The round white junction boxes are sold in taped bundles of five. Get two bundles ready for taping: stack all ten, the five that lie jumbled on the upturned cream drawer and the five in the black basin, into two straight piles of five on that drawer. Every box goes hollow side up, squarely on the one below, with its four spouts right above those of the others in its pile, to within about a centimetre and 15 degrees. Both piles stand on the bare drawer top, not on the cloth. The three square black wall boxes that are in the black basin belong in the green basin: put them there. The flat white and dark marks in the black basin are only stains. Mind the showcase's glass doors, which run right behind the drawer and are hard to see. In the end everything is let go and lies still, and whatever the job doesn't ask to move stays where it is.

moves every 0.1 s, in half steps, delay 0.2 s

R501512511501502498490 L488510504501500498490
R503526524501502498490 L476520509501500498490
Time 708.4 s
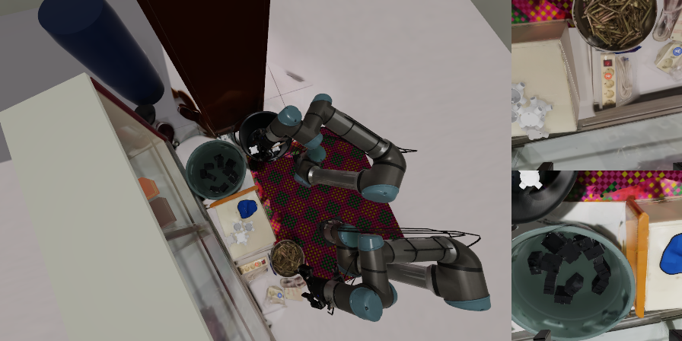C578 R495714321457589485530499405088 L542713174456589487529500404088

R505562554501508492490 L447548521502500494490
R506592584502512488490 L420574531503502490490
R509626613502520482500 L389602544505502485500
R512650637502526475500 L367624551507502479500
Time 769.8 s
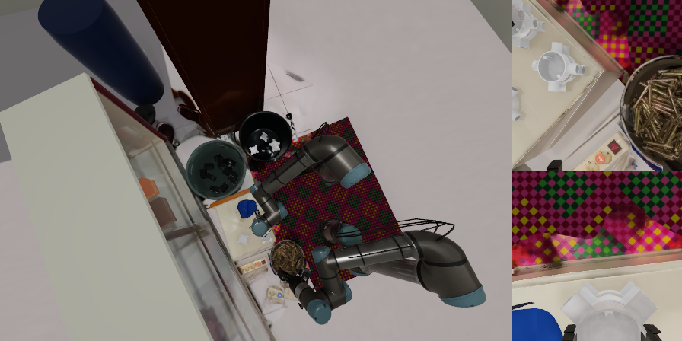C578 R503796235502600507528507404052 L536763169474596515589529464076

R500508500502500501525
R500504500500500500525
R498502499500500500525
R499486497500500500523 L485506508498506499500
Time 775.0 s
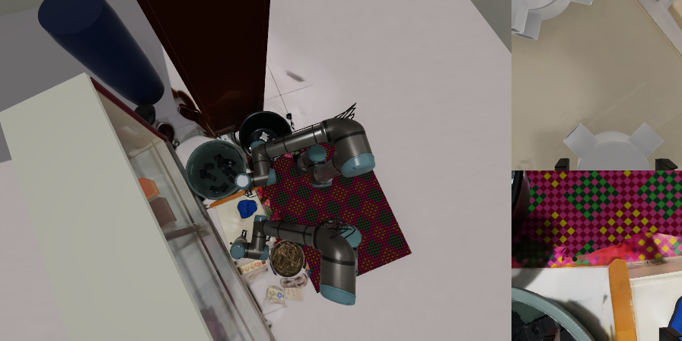C578 R484779289503600509527508404076 L475814203501600504472504404059

L500498500500500500460
R493498489494500494500 L500484500500500500460
R485494480486500485500 L499468497
R473486462469500467500 L498428499504496508490
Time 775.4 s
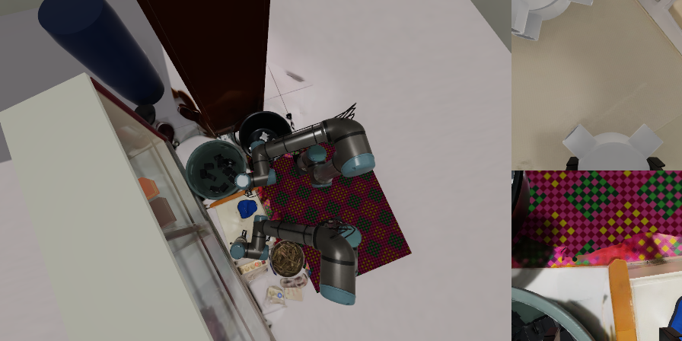C578 R484779289503600509527508404076 L475814203502600504472504404052

R463480446452500448500 L497392503506494515490
R456476435434502430500 L500356527519484538490
R452472429422502418500 L505332550530478556490
R450468429413502411500 L507330576543474575490
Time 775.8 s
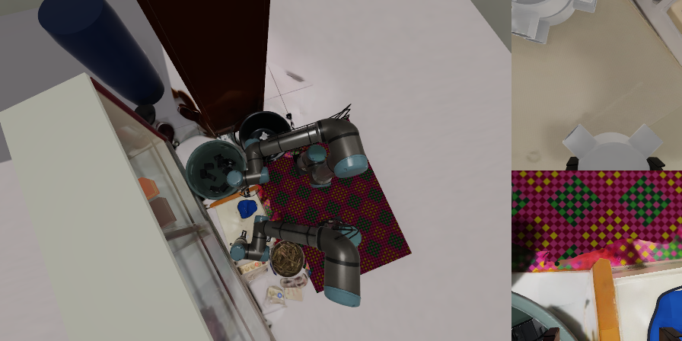C578 R482778285515599498528494404076 L475807203499600505473505404052

R449466431409504405500 L512334592552474586490
R446464434408504402500 L515348604557478588490
R443464435406504402500 L518360607562482588490
R440464438406506402500 L520372612562490581490
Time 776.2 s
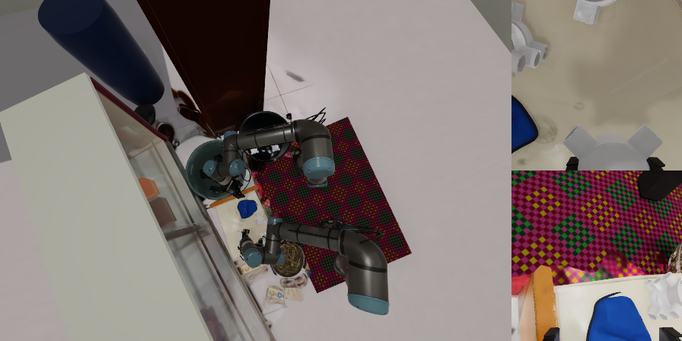C578 R476775276549580467518453413076 L475788211471594519481513403052

R438466438406506402500 L524382613562496579490
R443464435408506402500 L528392621560504572490
R447462430412506404500 L530398626559510570490
R473460428419504413500 L531412624552516559490
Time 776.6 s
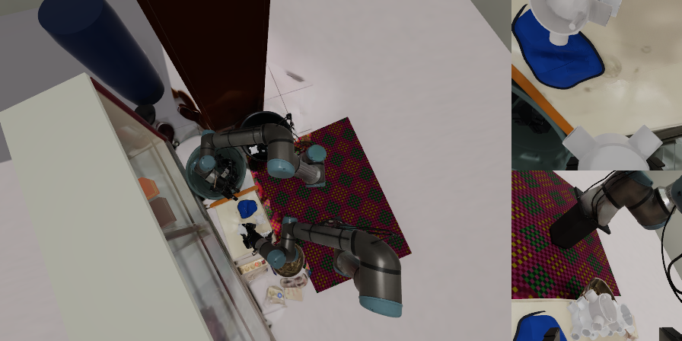C578 R470770268574535443490422438076 L476772225440570537479531407052

R496460427427504421500 L532422622546520551490
R517466436449504443500 L528438602536518537490
R528470446468504464500 L523452583527516528490
R523480461482502479500 L515470556516510516490
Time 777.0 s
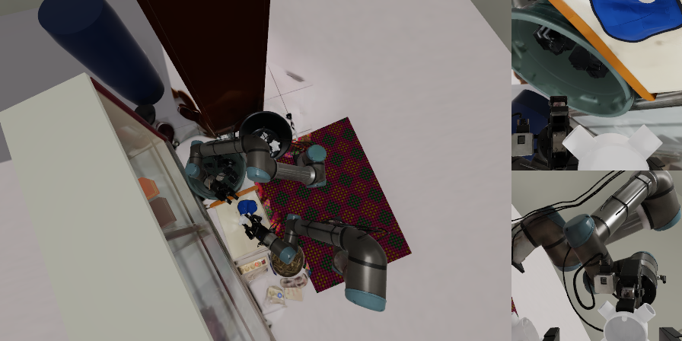C578 R467766260578485439458415468076 L479761239427542554464543417052

R518488476490502491500 L510482533510506509490
R511494487496500494500 L506492519504504506490
R506498494 L503496509
R503500497 L503498505
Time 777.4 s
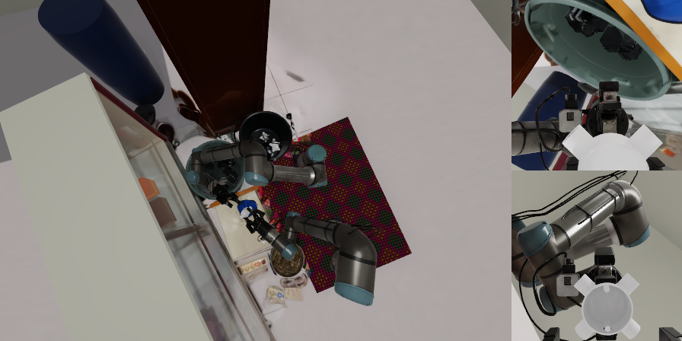C578 R470763255574470440448417477076 L481757247427531561456547423052

hold
hold
hold
hold
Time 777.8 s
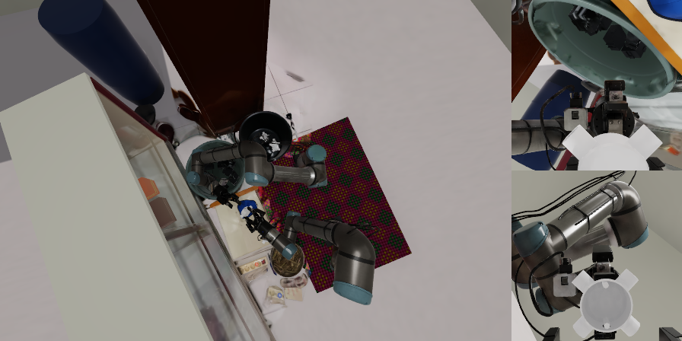C578 R470762254574469440448418478076 L482757248427530562455547424052

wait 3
R509494497499502502500
R521488494
R540476488501504504500
R556462483500506506500
R564460471500506506500
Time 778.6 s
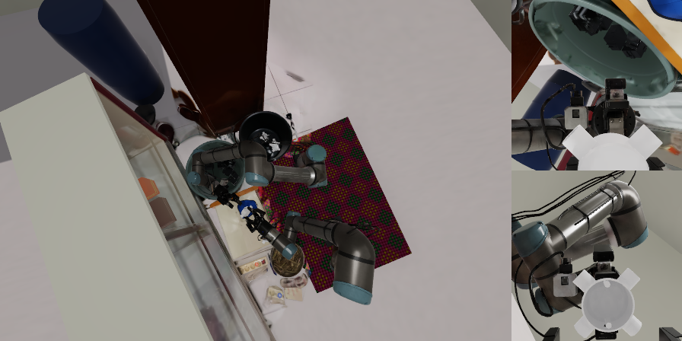C578 R471762254574469440447418478076 L482757248427530562455547424052

R570462460500506506500
R561468461
R552476464
R537482472
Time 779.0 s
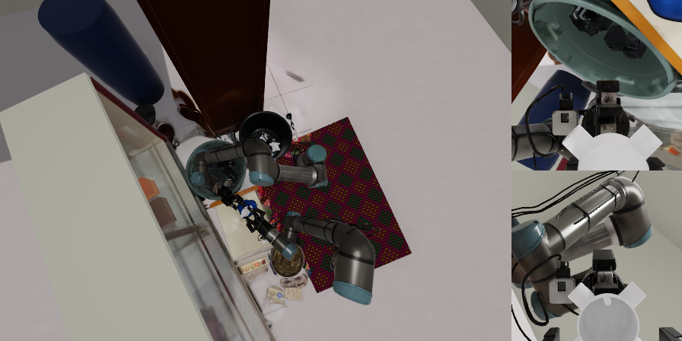C578 R478758251573470438448417479076 L482757248427530562455547424052

R526486479
R517490487
R509494492
R506496496499500502460
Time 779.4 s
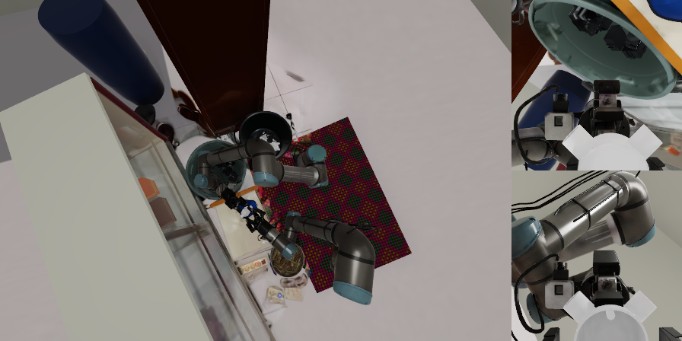C578 R483756247573471438449416480076 L482757248427530562455547424052

R503496497499500502460
R503496497500500500460
R503496499
R503498499500500500460
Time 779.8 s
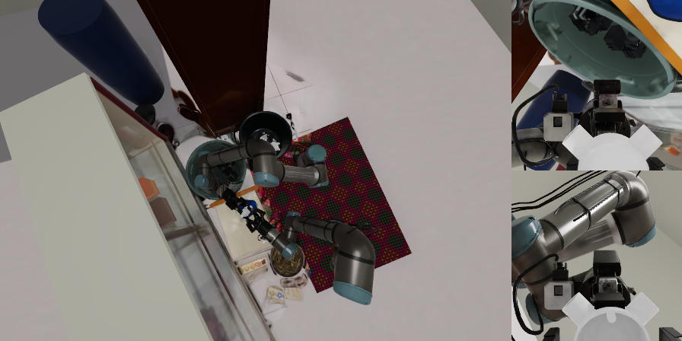C578 R484756247573471438449416480070 L482757248427530562455547424052

R500498500500500500460
R500498500500498500460
R500498500500498500460 L501500498500500500525
L501500498500500500525
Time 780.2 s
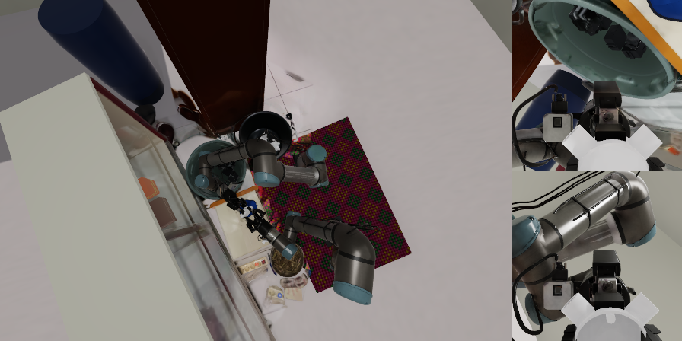C578 R484755246573471438449416480052 L482757248427530562455547424052

L501500498500500500525
L501500498501500498525
R488506511 L514496488501500498524
R474510523 L526490479501500498509
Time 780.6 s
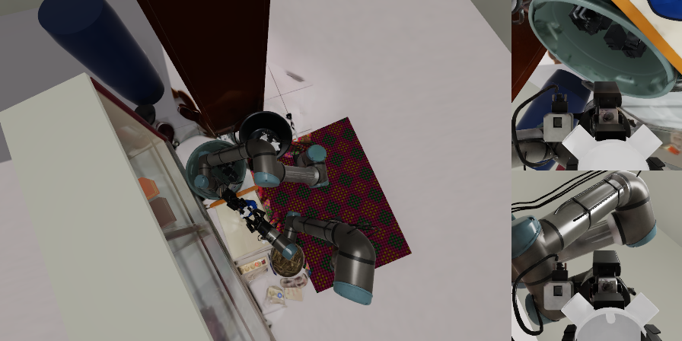C578 R484755246573471438449416480052 L482756248427530562455547424059

R460522531505500504490 L559480448495498496500
R452530539508500509490 L587470421491496495500
R470540513517502518490 L610474382477490486500
R494546487523502526490 L624482351465486478500
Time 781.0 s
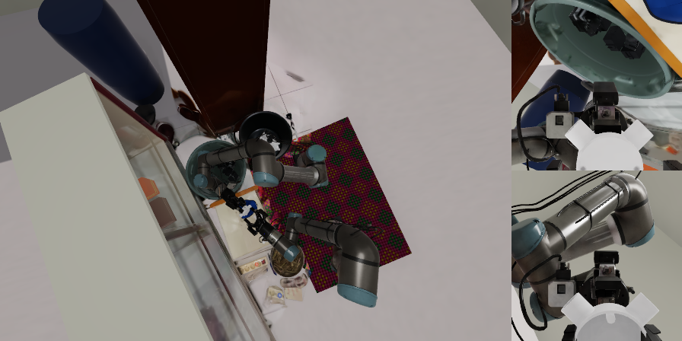C578 R482756248573472438450416479052 L485755245427531561456547424076

R527550450539502542490 L626504333454484466500
R553546423552502555490 L625524322446486459500
R569542405562500567490 L622550319441490449500
R576538396570502575490 L623570317439496442500
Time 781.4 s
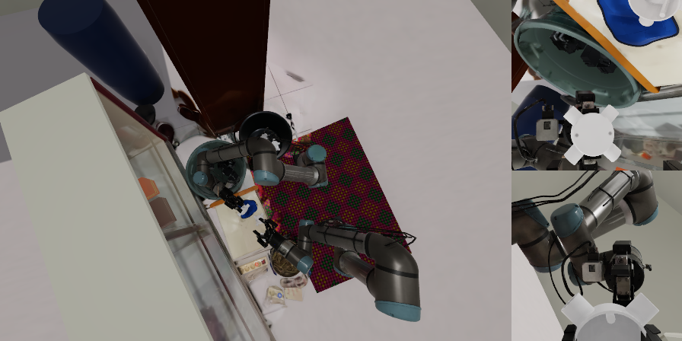C578 R481762248575486436459414471052 L498752229427544553463540416076

R576532396573502581490 L624586315440502434500
R576528396576502584490 L624594313443508429500
R576530396580504589490 L627592312452510428500
R577532395583504592490 L627588310460510428500
